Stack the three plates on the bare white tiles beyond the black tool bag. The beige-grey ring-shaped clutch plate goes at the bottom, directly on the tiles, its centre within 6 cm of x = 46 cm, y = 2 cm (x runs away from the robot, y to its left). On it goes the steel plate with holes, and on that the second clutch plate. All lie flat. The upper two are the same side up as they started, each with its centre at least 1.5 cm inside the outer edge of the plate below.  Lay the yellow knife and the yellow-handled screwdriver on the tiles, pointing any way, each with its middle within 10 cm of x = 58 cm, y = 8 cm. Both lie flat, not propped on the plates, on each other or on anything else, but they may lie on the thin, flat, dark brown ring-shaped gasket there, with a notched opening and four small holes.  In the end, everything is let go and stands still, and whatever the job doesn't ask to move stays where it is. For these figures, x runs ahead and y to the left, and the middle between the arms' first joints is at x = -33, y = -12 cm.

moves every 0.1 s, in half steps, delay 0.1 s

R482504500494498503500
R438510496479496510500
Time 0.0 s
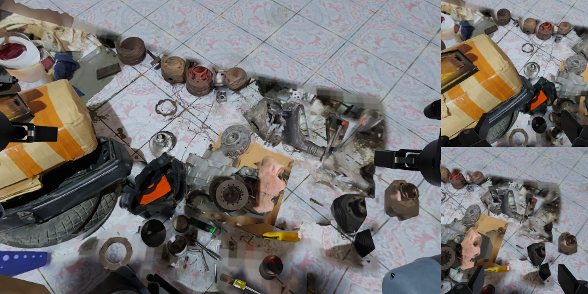C562 R589646324501587549600501496088 L411647337503587549600500495088

R379518487456494518500
R326522470436494522500
R296522448420498521500
R297514432416500517500
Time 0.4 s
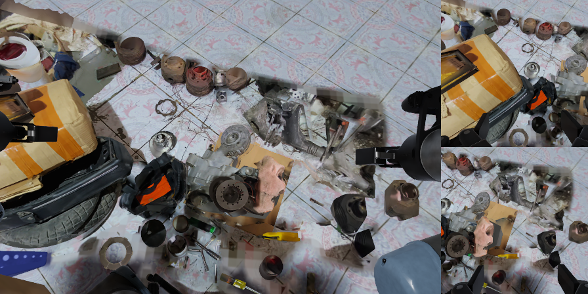C562 R577648322495594535600507497088 L411647337503587549600500495088

R331508433429502510500
R384502447449502503500
R431500466470502501500
R463498483484500501500
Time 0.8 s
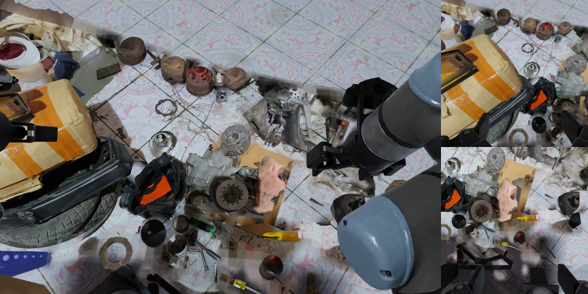C562 R556650315490599506599511495088 L411647337503587549600500495088

R483498492492500499500
R492498497
R496500500
hold
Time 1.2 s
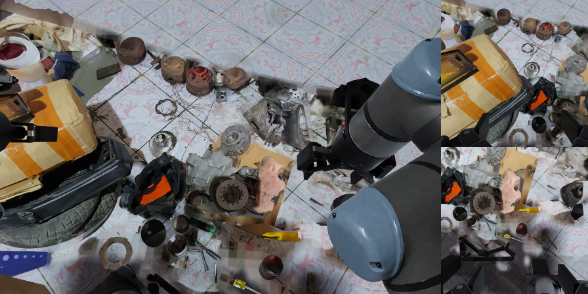C562 R553650313490599501599510494088 L411647337503587549600500495088

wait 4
L501510506498502500500
L504536520496506500500
L512580545490514499500
L528636569484522499500
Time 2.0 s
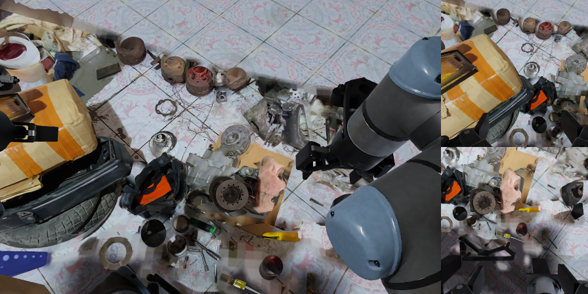C562 R553650314490599501599510494088 L411648337503588548600500494088

L552694587478532500500
L584748592474540502500
L576706569478532502500
L607738556475538506500
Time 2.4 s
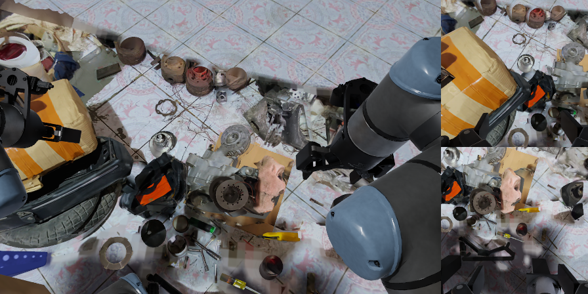C562 R553650314490599501599510494087 L415668347509591540598499482088

L636764532473542508500
L615716518479534506500
L641744493477538510500
L608678486483528509500
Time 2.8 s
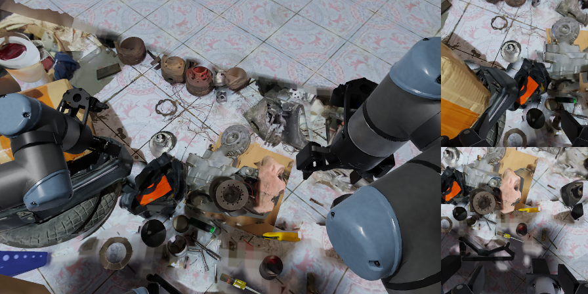C562 R553650314490599501599510494087 L429696353512595529594498467088

L628706459479534510500
L641720430479538512500
L614678436483530511500
L618684414483532513500
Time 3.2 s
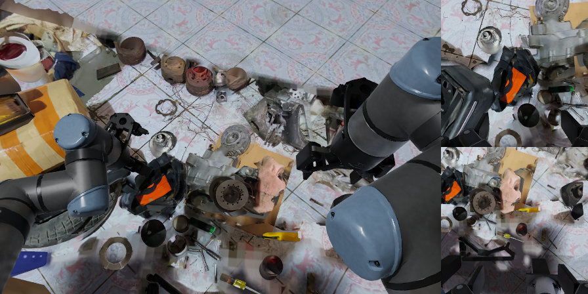C562 R553650314490599501599510494087 L444721349511597520589499454088

L607670401483532513500
L596656398485530513500
L574624410487524511500
L550584436491518507500
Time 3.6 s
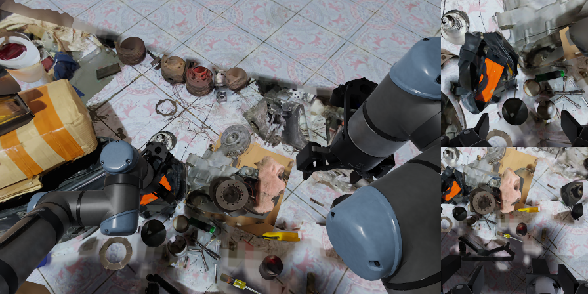C562 R553650314490599501599510494087 L457742339509599512582500443088

L530550459496510504500
L514526477498506502500
L507512489
L503506494
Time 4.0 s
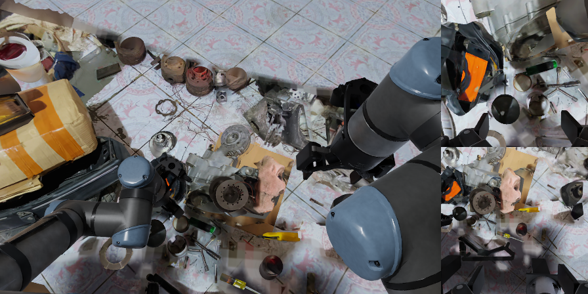C562 R553650314490599501599510494087 L462750332507599509579500439088

L502502496
L500502498
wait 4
L494508503498498502500
L474534504496492504500
L443572505489484507500
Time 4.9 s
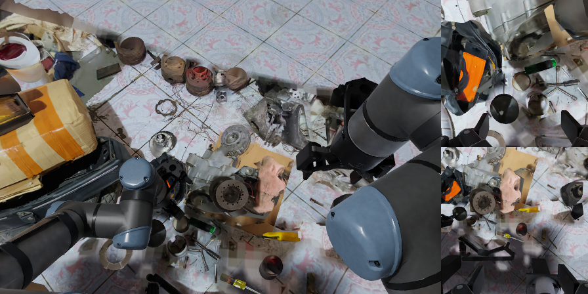C562 R553650314490599501599510494087 L462751332507599508579500438088

L407614502485476511500
L377656487477468514500
L351686464470460517500
L339706437466456519500
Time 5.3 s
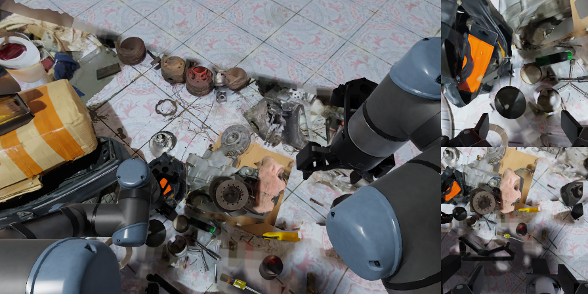C562 R553650314490599501599510494087 L450765332501600501585500447088

L373662442473464514500
L377662419473464514500
L385656399471464513500
L388656380469464513500
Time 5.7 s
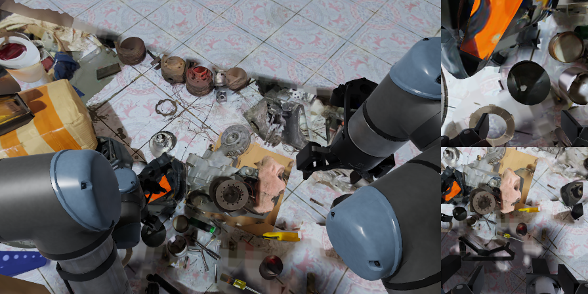C562 R553650314490599501599510494087 L435784325496599490591500459088

L401644371469464511500
L421622376473470510500
L445590401479476506500
L466556433486484505500
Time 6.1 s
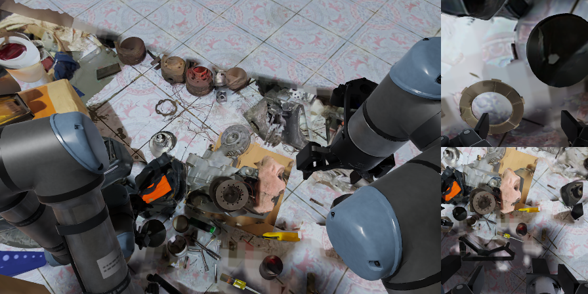C562 R553650314490599501599510494087 L423802311493597477596500473088

L481532460492490501500
L490516479496494502500
L495508490
L496504496
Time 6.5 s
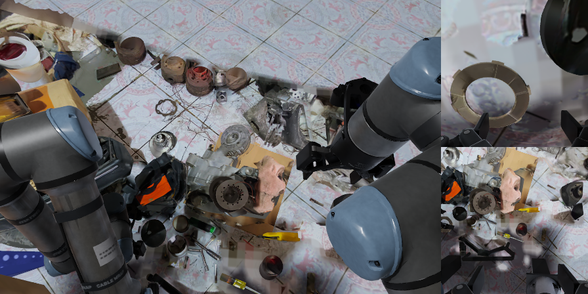C562 R553650314490599501599510494087 L420807305494596472597500477088

hold
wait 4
L500514500
L500540500
L500554498
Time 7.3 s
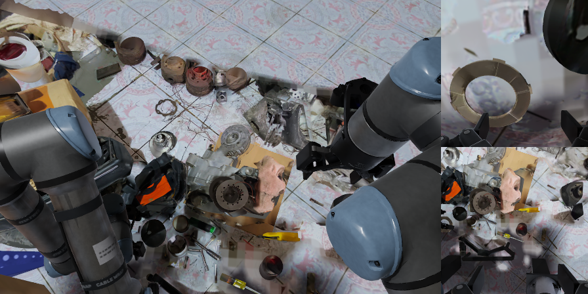C562 R553650314490599501599510494087 L420808304493596472598500478088

L500548500
L500534500
L500520500
L500510500
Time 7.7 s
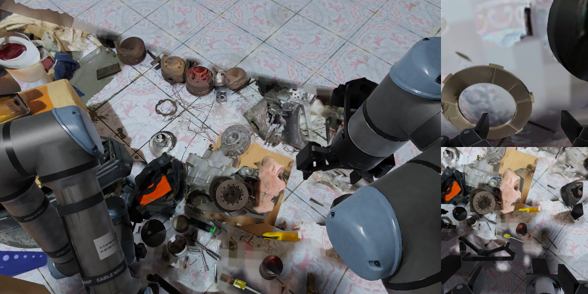C562 R553650314490599501599510494087 L420813304493596472598500478088

L500506502
hold
hold
hold
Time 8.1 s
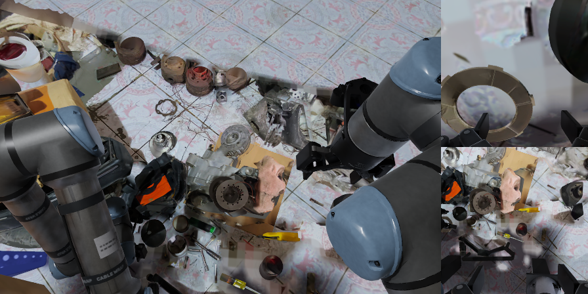C562 R553650314490599501599510494087 L420814304493596472598500478088

hold
hold
L500498500500500500460
L500498498500500500460
L500498498500500500460
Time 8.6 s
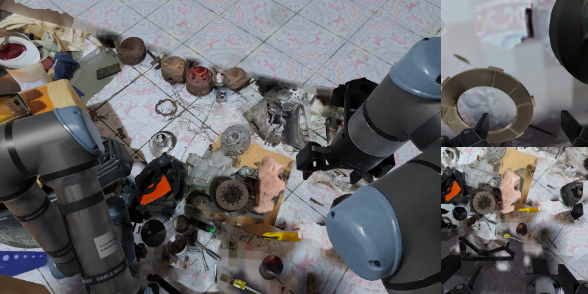C562 R553650314490599501599510494087 L420815304493596472598500478088

hold
L500498500500500500460
L500500500500500500460
L500500500500500500460
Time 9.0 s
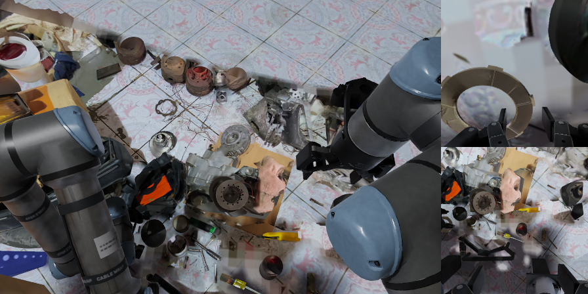C562 R553650314490599501599510494087 L420814304493596472598500478048

L500500500500500500460
L500500500500500500463
L500496502500500500477
L502498500500500500482
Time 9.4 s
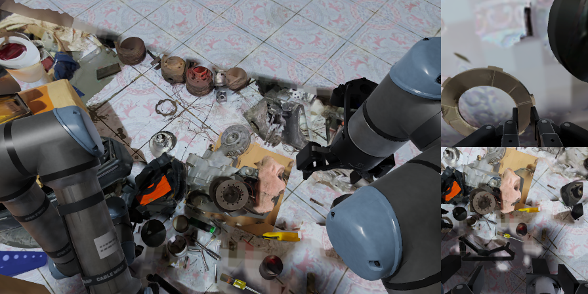C562 R553650314490599501599510494087 L420814304493596472598500478019

L502498500500500500482
L502498500500500500482
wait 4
L501490494
L499480490
L499470484
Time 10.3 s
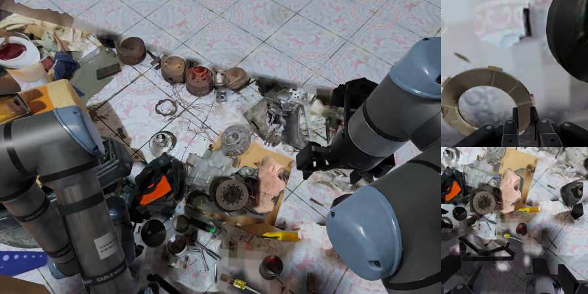C562 R553650314490599501599510494087 L420813304493596472598500478019

L498462482
L498464482
L497472486
L497482490
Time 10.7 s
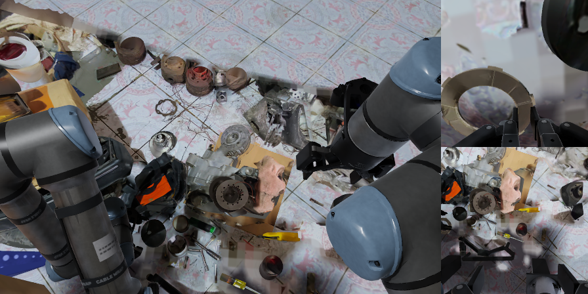C562 R553650314490599501599510494087 L420809302493596472598500478019

L497490494
L498496498
hold
hold
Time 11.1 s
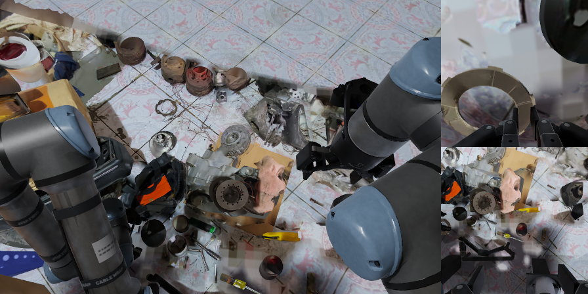C562 R553650314490599501599510494087 L420808301493596472598500478019

hold
L504496504
L519486514500498500490
L544468528502494500490
L574446543502488500490
L604422550504484498490
L632398548504480498490
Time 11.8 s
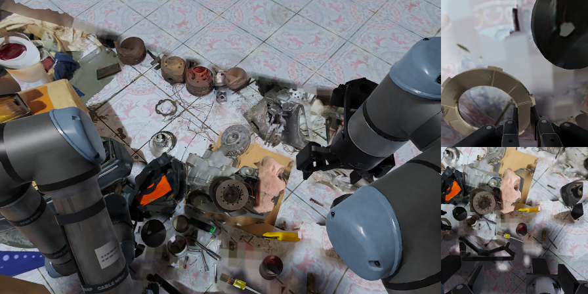C562 R553650314490599501599510494087 L424804304494596472598500480019

L655378538502478498490
L669364521500476500490
L671358501498476500490
L662362482498478500490
